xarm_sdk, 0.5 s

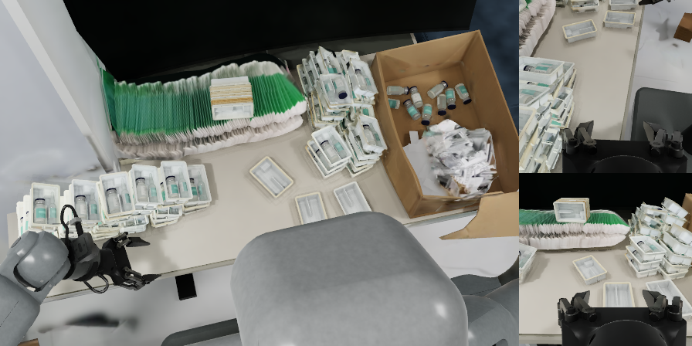R 339 -179 99, 87 2 -49, 1 -100 -1, 79. L 347 185 107, 10 -59 -80, -99 -17 0, 74. Camera -18 38 1350, 38 -9 -92, -23 -97 0
right.set_servo_cartesian([339.4, -178.6, 98.7, -178.7, -60.4, -0.5])
right.set_gripper_position(750)
left.set_servo_cartesian([347.4, 185.4, 107.3, -179.8, -37.1, -80.5])
left.set_gripper_position(707)

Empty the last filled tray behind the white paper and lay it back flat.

right.set_servo_cartesian([335.0, -185.0, 102.2, -179.4, -60.2, -0.3])
right.set_gripper_position(762)
left.set_servo_cartesian([347.4, 185.7, 107.2, -179.9, -37.1, -80.5])
left.set_gripper_position(712)
